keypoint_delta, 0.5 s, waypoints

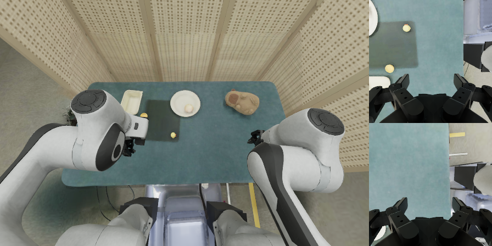R 294 588 107, -1 100 -2, -7 -3 -100, 85. L -192 590 159, 0 100 1, -9 1 -100, 85. Camera 880, 3 93 38, 100 -3 0

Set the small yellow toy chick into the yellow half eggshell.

L623661593504500498496501499
